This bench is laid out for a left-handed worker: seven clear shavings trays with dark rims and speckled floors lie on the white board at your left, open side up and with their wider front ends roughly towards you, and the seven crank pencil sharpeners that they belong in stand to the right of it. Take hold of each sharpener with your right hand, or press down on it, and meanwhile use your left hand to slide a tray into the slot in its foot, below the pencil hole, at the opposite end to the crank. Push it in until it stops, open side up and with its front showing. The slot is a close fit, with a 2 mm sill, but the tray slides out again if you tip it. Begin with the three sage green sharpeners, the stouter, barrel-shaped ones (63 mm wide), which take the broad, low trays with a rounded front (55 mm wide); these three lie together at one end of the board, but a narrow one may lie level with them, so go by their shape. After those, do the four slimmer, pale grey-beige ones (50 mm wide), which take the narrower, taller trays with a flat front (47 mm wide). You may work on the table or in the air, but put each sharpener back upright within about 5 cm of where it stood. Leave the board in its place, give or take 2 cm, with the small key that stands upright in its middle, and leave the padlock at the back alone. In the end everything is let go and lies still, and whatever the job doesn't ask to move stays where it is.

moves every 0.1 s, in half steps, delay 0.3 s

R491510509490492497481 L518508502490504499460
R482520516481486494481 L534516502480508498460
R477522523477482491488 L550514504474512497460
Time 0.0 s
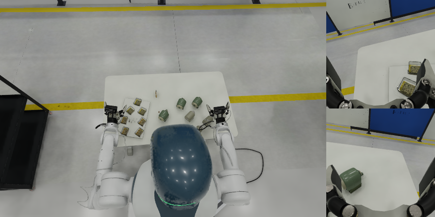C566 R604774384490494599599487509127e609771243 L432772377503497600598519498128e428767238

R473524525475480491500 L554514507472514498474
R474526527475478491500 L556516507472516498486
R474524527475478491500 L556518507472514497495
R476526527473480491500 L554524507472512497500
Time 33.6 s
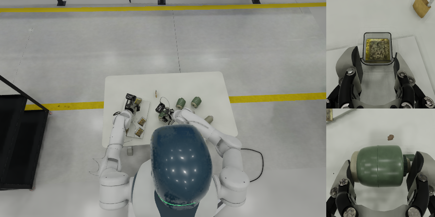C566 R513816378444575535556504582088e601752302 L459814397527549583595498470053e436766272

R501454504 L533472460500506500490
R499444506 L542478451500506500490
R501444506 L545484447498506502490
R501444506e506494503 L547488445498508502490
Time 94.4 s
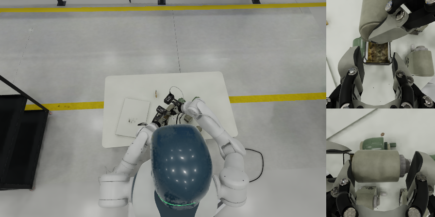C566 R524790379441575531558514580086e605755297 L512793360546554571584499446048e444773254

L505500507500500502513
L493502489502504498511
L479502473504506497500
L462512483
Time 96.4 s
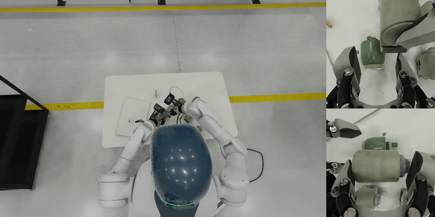C566 R526789378440574530558514580086e608754297 L507797365549552570583499444060e442772256

R583504494502510496490 L484498482
R581502494502510496490 L484498482
R583504494502510496490 L484498482
R581502496502508496490 L484498482
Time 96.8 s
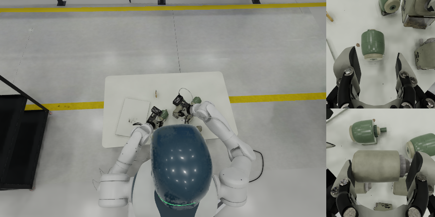C566 R540789376443574534562512578086e618753291 L504796360548552570583499444060e438771251

R581504494502508496490 L484496484
R583502494502510496490 L484496482
R584504492502510496490 L484496482
R583502494502508496490 L484498482
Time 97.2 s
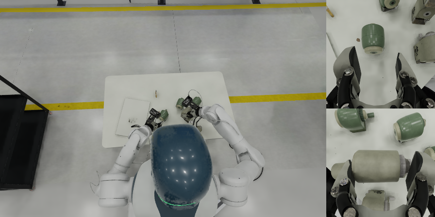C566 R555789374445574538566510575086e627750283 L501796356548552570583499444060e436771248

R584504492500508496490 L484498482
R583502494502510496490e531478460 L484496482
R581502494503508494490e529476459 L486496482
R582504492503508494490 L486496484
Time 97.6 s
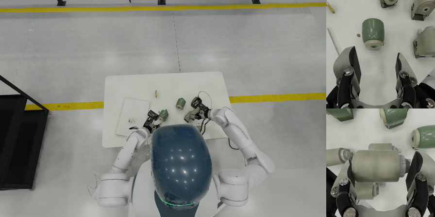C566 R569789373448574542570508571086e635746276 L499796353548552570583499444060e434770244

R584506492502510496490 L484498482
R578524492500508496490 L484496482
R571540493500508496490 L484496482
R551558494499506496490 L486496482
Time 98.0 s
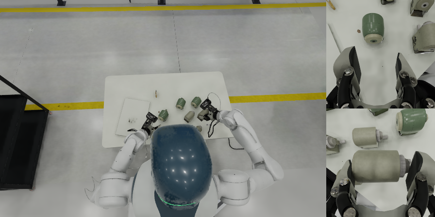C566 R584789371451574546573506568086e641741269 L497795350548552570583499444060e431768240

R533570496 L484498482
R514576498 L484496482
R508578499 L484496482
R506572499 L486496482
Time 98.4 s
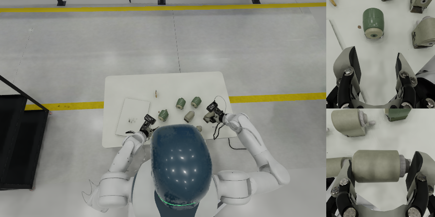C566 R595797370454574548575504565086e643738264 L494795346548552570583499444060e429767237

R506568499 L486498482
R506546499 L486496482
R506524499 L484496482
R506506503502502498522 L484496482
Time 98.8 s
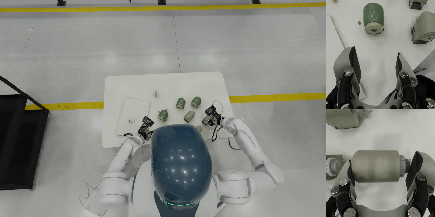C566 R595811370454574548576504565086e640743264 L491795343548552570583499444060e427765233

R508504503500502498522 L484498482
R506502501500500498519 L486496482
R508500501 L488496482
R508478501 L491496489
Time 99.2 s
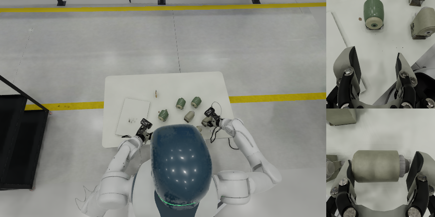C566 R595815369454574548576505565095e639745264 L489794339548552570583499444060e424763229

R508454501 L497498496
R514434500
R521434497
R523442495
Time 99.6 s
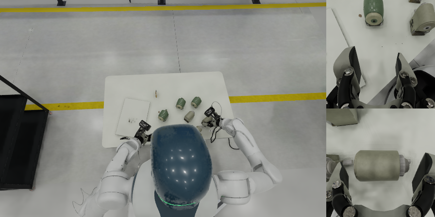C566 R595813369454575548576505565107e640744264 L487794336548552570583499444060e423761226

R517460494
R519470494e509482489
R519476492e509484489
R519480494
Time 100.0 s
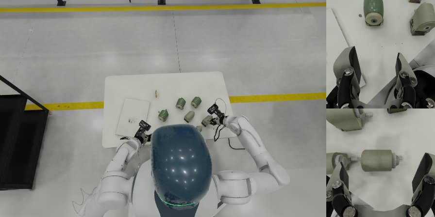C566 R597800368454574549576505565107e644737262 L487794336548552570583499444060e423761226

R517484494
R515486496
R513488496
R512488498
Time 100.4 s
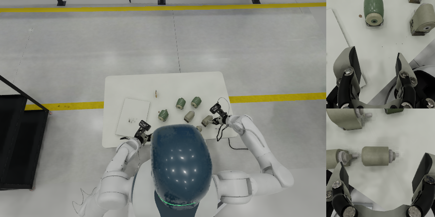C566 R600796367454574549576504565107e646734261 L487794336548552570583499444060e423761226

R512488498
R510490497
R508494499
R506498499
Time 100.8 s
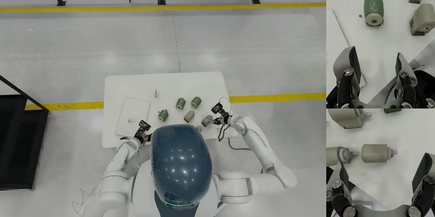C566 R601793366454574548576504565107e647731260 L487794336548552570583499444060e423761226

R504500500
hold
hold
hold
